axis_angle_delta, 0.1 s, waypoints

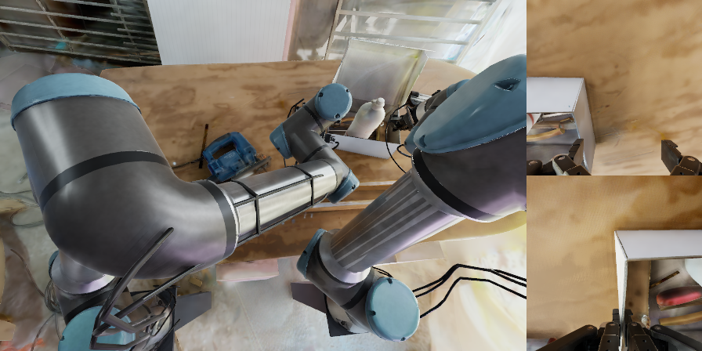R 534 -564 79, 36 -11 -93, 31 95 0, 7. L 561 -249 121, 51 -15 -85, 28 96 0, 88. Camera 78 -9 766, 40 -7 -91, -9 -100 4

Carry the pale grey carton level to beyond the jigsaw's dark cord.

right position: -0.2 0.0 -0.3; rotation: 0.15 0.27 -0.95 0.5; gripper: 0.0
left position: 0.0 -0.6 -0.1; rotation: -0.88 0.04 -0.48 0.2; gripper: 4.8
